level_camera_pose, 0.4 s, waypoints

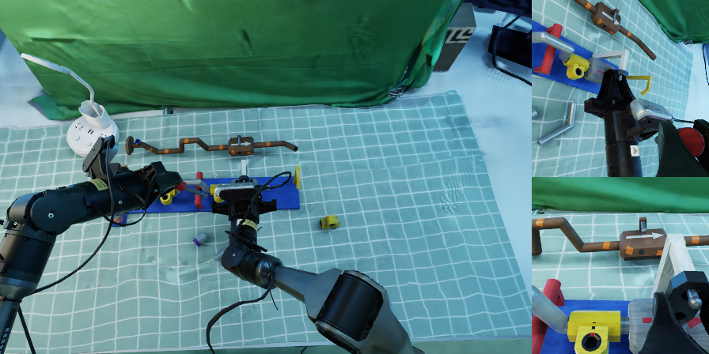R -39 807 364, -3 41 91, 100 -2 4, 29. L -163 606 280, 57 65 51, 64 -74 22, 18. Camera 902, 1 90 43, 100 -2 0
R490702341497541591600498504029 L459652320557565551564426522018

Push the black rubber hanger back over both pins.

R490701340498542591600497504036 L459652320557564551564426522002
